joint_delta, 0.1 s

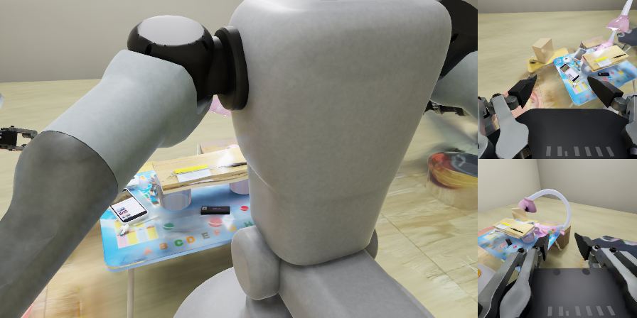R joints -113 66 91 119 42 -14 -59, 297 -405 282, 85 44 -29, 45 -89 -2, 48. L joints 133 -50 -110 -121 -55 32 49, 297 455 310, 74 -31 -60, -38 -92 1, 92. Camera -473 299 663, 81 -30 -49, -35 -94 0

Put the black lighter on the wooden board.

R503504469511483514506498
